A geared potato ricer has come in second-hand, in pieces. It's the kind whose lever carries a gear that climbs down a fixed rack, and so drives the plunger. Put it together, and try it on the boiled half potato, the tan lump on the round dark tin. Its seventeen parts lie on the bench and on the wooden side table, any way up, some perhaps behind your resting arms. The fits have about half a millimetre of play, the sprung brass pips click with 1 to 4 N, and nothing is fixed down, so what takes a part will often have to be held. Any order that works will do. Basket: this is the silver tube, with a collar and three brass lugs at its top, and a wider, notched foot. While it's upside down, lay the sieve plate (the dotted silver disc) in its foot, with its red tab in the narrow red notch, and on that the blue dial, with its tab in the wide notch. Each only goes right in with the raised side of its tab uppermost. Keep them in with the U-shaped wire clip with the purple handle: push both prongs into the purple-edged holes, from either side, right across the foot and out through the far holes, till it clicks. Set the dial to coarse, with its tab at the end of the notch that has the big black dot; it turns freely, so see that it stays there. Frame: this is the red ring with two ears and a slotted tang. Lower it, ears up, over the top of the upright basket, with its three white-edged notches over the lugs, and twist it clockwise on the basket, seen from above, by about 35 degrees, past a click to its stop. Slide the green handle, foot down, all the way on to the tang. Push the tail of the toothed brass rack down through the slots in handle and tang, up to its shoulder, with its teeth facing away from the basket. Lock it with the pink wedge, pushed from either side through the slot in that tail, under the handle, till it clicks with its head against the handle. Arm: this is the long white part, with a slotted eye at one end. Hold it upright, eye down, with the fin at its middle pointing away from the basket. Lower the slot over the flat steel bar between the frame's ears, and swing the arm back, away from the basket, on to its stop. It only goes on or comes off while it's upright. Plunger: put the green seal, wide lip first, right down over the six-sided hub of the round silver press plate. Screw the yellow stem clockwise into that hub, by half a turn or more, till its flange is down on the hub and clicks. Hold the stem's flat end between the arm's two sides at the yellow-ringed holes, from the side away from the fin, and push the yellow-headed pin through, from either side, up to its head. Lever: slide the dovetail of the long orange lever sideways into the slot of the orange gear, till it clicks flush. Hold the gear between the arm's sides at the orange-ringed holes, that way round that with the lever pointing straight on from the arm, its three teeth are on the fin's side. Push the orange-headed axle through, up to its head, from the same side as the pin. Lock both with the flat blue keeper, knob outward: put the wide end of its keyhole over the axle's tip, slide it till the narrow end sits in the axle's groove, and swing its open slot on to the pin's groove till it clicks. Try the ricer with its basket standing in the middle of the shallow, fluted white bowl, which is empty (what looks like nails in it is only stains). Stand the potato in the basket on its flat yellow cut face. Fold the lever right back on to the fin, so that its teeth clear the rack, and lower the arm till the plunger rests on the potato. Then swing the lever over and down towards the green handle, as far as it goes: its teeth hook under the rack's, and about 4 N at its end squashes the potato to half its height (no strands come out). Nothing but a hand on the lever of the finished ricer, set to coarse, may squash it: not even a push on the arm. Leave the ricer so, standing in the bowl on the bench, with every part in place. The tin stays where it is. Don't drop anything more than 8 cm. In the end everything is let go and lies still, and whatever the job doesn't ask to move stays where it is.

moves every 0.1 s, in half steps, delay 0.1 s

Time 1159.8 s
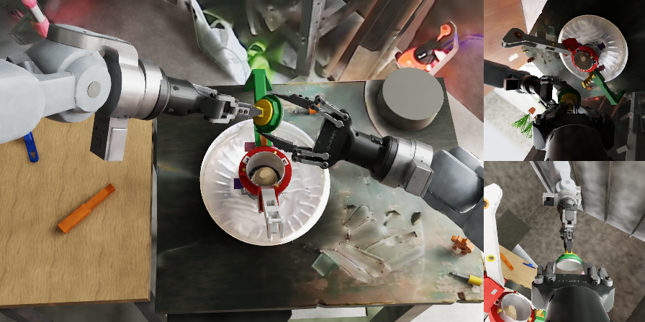C564 R507690360406485530533441574058e623670266 L505688359572565523438547562014e401584285

R500498502494494497490 L502496502515512508490
R500498504e496508496 L502496504
Re495512493
hold
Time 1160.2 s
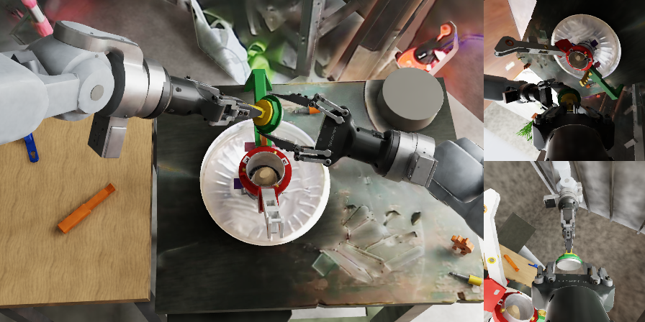C564 R507690360405487528530443576058e623669268 L505688359571567523439541568014e402583286

hold
hold
L500498500500500500514
L500498500500500500511
L500498500500500500509
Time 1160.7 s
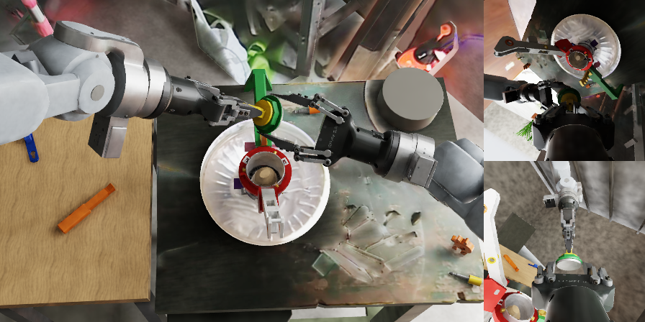C564 R507691360405488528530443576058e622670267 L505688359571566523439541568022e402583286

R502496502
R502496502
R500496502
R500496502
R502496502 L489490495
R502496502 L479480492
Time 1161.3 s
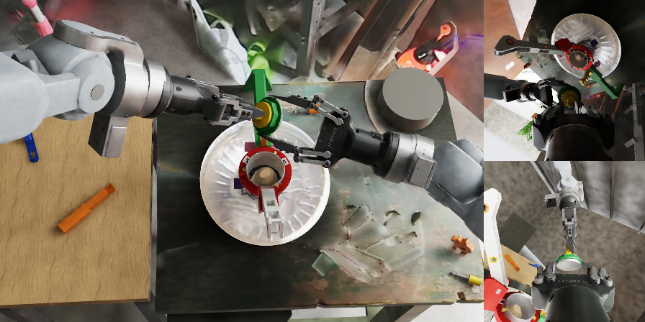C564 R507691360405488528530443576058e622670267 L505687359571567523440541569024e401582284

R502496502 L458470489502504498500
R502496502e491520489 L446466484502508498500
R500496502e488524485 L444478486507514495528
R500494502 L451492492513524494528
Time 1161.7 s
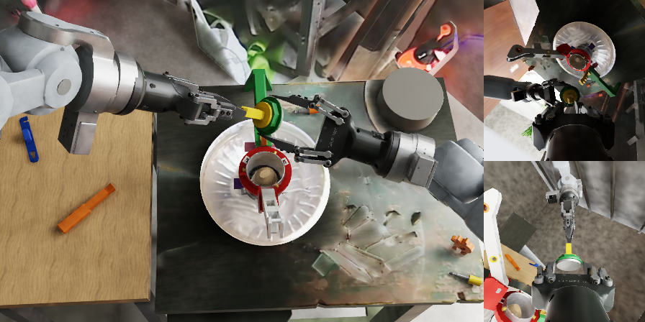C564 R507691360405488528530443576058e622671266 L497680355574564520446539574031e396583278

R496496500511502487490 L449504494515526492530
R492496499519502474490 L447502498515524492515
R494486499523502471490e515494488 L480520500509516495508
R494484497521502475490e511500487 L513532509505510495500
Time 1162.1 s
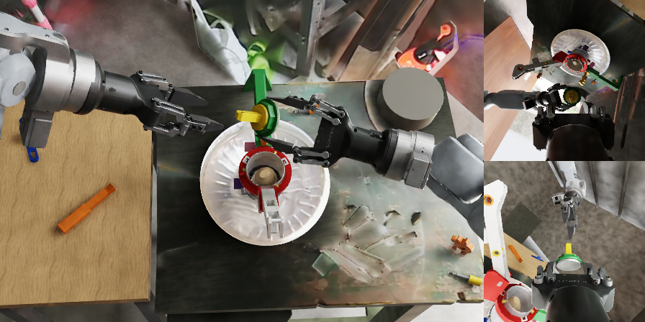C564 R505692360404500528521431570058e624671265 L489681354580559513461534586060e392586276

R496488496514502484490 L522530501504508498500
R493492495516500480490 L506516503
R492494497521500471490 L500504504
R489486495525498469490 L498502504
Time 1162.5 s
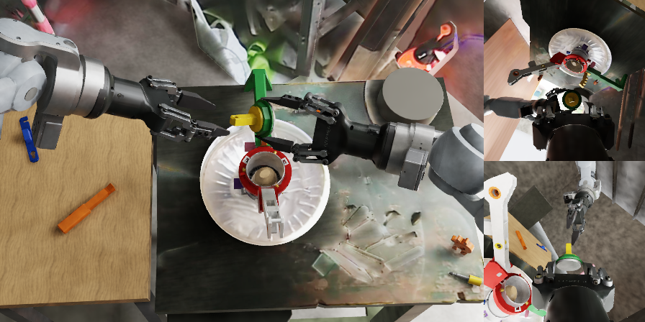C564 R504692360406513530508421560058e626669264 L492685354581558511465533588060e394588280

R489488493523496469490 L498502502
R489490493523494469490 L498502502
R489492493523494469490e501484512
R489492493521492469490e500486514
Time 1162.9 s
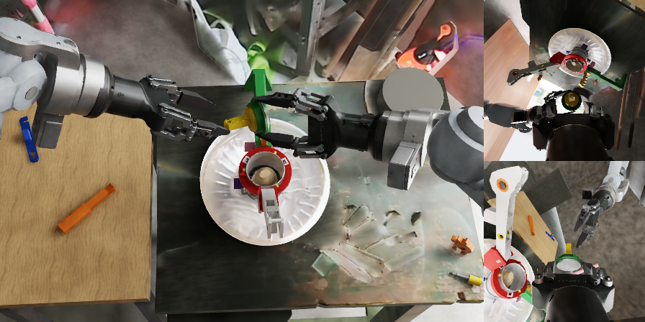C564 R503692359410530531487413547058e627664267 L492685354581558511465533588060e394588280

R489490493521492469490
R488486497523490469490
R485492492520488467490
R487492493518486468490
